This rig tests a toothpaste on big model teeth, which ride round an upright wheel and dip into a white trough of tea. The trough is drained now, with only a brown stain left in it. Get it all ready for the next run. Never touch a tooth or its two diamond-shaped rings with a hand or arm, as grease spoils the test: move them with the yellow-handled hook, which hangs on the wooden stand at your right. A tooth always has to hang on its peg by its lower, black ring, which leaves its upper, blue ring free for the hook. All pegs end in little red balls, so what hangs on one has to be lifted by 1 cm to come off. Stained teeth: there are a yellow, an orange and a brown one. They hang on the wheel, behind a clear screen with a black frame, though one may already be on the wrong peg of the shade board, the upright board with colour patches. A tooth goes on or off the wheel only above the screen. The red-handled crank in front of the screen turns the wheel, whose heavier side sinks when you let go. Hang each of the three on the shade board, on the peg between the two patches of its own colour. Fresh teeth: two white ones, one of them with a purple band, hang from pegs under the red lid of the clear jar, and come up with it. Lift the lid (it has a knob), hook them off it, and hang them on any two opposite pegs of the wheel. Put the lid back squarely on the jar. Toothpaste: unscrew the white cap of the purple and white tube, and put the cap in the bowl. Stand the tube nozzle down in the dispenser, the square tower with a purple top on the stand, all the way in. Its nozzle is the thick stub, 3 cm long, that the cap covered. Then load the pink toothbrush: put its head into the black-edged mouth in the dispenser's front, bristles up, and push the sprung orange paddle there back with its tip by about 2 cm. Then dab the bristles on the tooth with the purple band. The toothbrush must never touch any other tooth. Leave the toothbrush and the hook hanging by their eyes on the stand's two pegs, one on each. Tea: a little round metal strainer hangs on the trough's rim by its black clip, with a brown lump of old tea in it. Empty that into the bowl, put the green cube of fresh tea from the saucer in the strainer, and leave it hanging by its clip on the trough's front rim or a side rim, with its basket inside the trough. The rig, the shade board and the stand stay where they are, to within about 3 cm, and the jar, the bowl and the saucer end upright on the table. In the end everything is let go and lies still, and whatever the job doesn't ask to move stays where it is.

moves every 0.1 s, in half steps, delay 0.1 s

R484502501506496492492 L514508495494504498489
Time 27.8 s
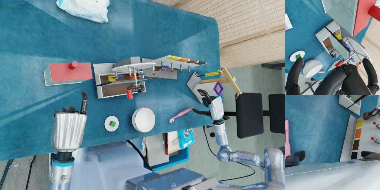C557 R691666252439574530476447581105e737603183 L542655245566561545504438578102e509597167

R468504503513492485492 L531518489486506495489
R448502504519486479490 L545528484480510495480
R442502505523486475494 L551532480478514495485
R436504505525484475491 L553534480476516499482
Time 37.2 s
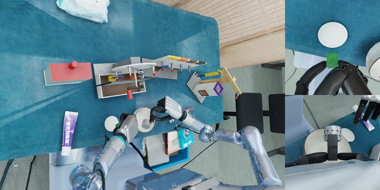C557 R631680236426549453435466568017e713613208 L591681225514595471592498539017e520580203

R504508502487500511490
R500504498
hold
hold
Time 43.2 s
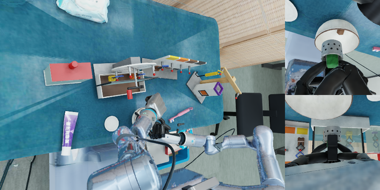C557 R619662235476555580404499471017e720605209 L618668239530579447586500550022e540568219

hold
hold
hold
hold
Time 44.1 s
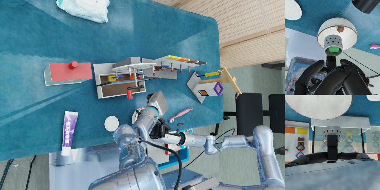C557 R619662235476555580404499471017e720605209 L615662241531580448586500550027e537563216

R519498527518498493490 L442492495518510499506
R520500543520500493490 L435504487516510501507
R514502553518500495490 L434506489518512501506
R503506558512504497490 L435508487518512501507
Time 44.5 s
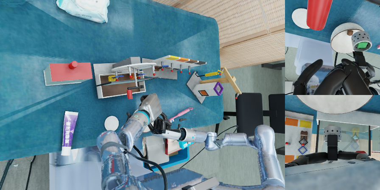C557 R622663242477547585404506471017e719604210 L603661239528585456590494544033e530561210

R493508558506506500490 L437512483518510503506
R487514555496510504490 L439514481518510503507
R487516555490512506490 L439516481516512503506
R488520545484514507490 L439518481516514505507
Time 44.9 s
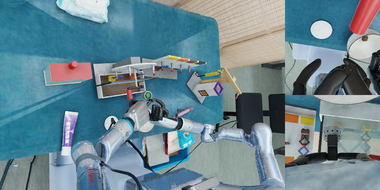C557 R622665254482546587403506477017e715606212 L591663236523591465593490535039e524563205

R490522542480516509490 L441520477516514505506
R492528536486510507490 L445524475516512505507
R494532534494506502490 L445526473514512505506
R495540516 L447526474512514507506
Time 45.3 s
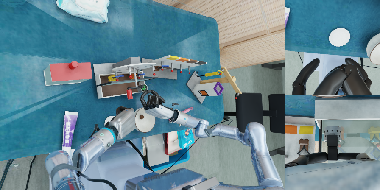C557 R620671263487555583401499485017e709610213 L578668232516595475596490524045e520567202

R496548502 L447526474514516507505
R496532496 L449526474512516507505
R496508496 L447528472510514506500
R496498496 L447526474512514507500
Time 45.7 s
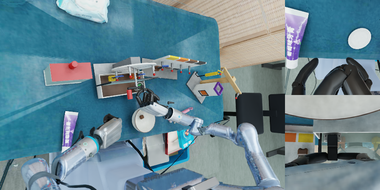C557 R620678264488555583401500486017e705614213 L567673227509598482599493513048e517572199

R498500496 L447528472512516509500
L449528472510516508500
L451526474508514508500
L469516485504510504500
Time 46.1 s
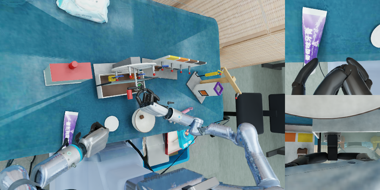C557 R620677264488555583401499486017e705614213 L556679221501599490600499501049e515577196

L475512487504508504500
L475512487504508504500
L473514485502508504500
L478510489504508502500
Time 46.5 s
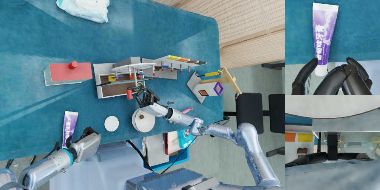C557 R620677264488555583401499486017e705614213 L550682219497600493600502495049e514580194

L488506491
L490506494500502502500
L490506496502504502500
L488506493
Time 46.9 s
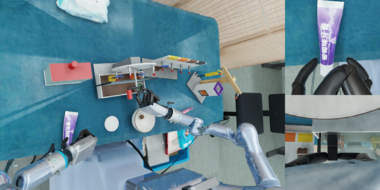C557 R620677264488555583401499486017e705614213 L547683217496600495600504491049e514583194

L488506491502504502500
L488506493
L490506494500504502500
L494504496
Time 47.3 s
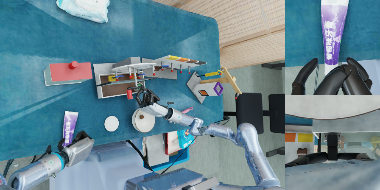C557 R620677264488555583401499486017e705614213 L544684216494600496599505489049e514584193

hold
hold
hold
R500506500
R500512500496500500490
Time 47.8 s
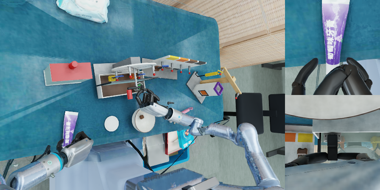C557 R620678264488555583401499486017e705615212 L544685216494600496599506488049e514584193

R500516498494500500490
R498510500
R496510500
R498514500
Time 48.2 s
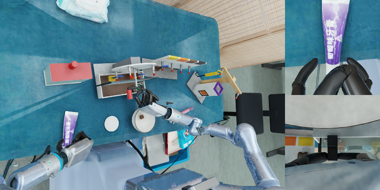C557 R620680264488557581401499486017e703616212 L544685216494600496599506488049e514584193

R498514500
R498510500
R498504500
R498502500
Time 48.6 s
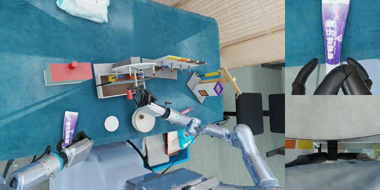C557 R620682264488557581401499486017e702617211 L544685216494600496599506488049e514584193

hold
hold
hold
L500514500
L500528498
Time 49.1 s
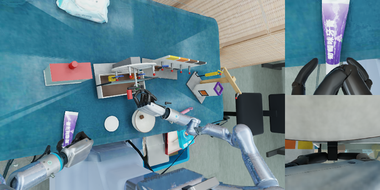C557 R620683264488557581401499486017e702618211 L544685216494600496599506488049e514585193

L500534498
L500534500
L500534502
L500534502
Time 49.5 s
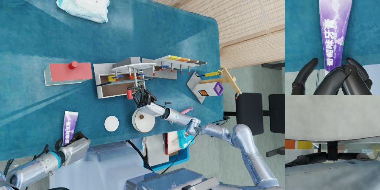C557 R620683264488557581401499486017e701618211 L543692215493600496599506487049e515592192

R500500500498500500520 L502520502502498500460
R500500500498500500520 L502504502502498500460
R500500500500500500512 L500498502500498500472
R502500500500500500505 L498498502500500500472
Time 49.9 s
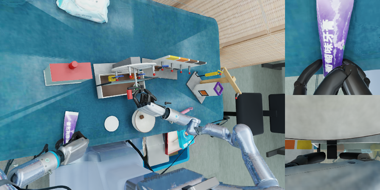C557 R620682264488558581401499486027e701617212 L544696215494600496599506488033e516597191

L498500502502500500472
L500500504
hold
R502486490 L500484502
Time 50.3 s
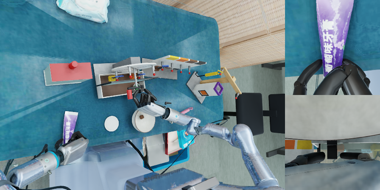C557 R620682264487558581401499486028e702617212 L543696215493600497599506488033e515596191

R503470480 L500470502
R511454474502504502517 L500456504
R519444473506508504517 L500450504
R527446487500508510524 L500454504
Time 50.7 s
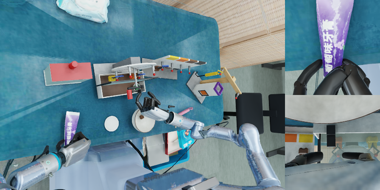C557 R620675259487555582401498486038e708613211 L544689215494600497599506488033e514590192

R534450504491504514518 L498462502
R524468509496502508509 L498480502
R510490504 L500494502
hold
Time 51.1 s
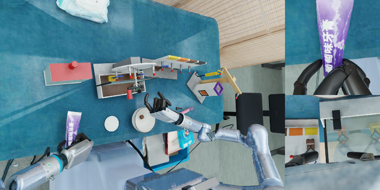C557 R625666258485556581401491488055e715609210 L543683215494600497599506488033e513583193

hold
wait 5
R508498500487504511500 L514478511496496494490
R516496501475508521500 L527456519492490490490
R516494503475508521500 L535442526493488488490
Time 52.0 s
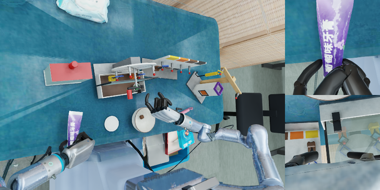C557 R626667258484561577401485491055e715609210 L545681216496600494599503490033e513581193

R516494505479506517500 L535440526493490488490
R514496505481506515500 L533446526493490488490
R514496505481506515500 L535446526493490486490
R514494503481506517500 L537444526493488486490
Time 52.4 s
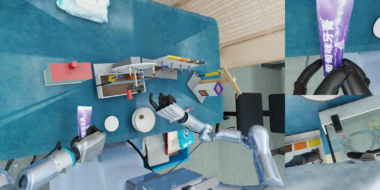C557 R628666258478571567404472499055e716609209 L552669221506599487600494499033e515572195

R514492505481508515500 L535444526493490488490
R512492505481508515500 L535446526493490486490
R512490505481506517500 L537444528493488484490
R512490507483506517500 L537444526491488484490
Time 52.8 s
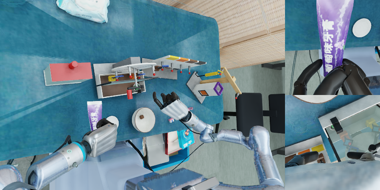C557 R631665258473578557408462508055e718609208 L559658225517597482598484508033e516566196

R514490507483508517500 L537444526491490484490
R512490507481508517500 L539444526491490484490
R510488506481506517500 L537446524491490484490
R510486508481508519500 L537448524491488482490
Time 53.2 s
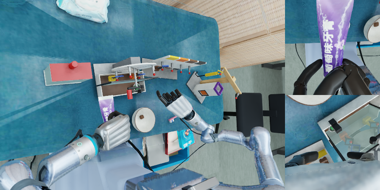C557 R633664259465581547414453518055e719608207 L567647230530592476595474518033e518560197

R512484509481508519500 L541446526489488479490
R510486506483508517500 L537452524491490482490
R512484509483508517500 L537454526491490482490
R512482509479508521500 L543452526487488479490
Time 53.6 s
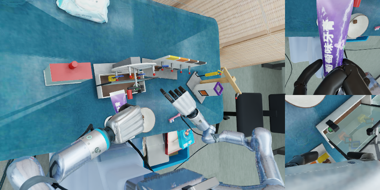C557 R635662260457582537422445529055e721608206 L575637235544585471589463528033e519557197

R510484510485508517500 L535460524489490483490
R510484508483508519500 L537462524489488481490
R510480508479508523500 L543458528485486475490
R510484510487506515500 L533468522489492481490
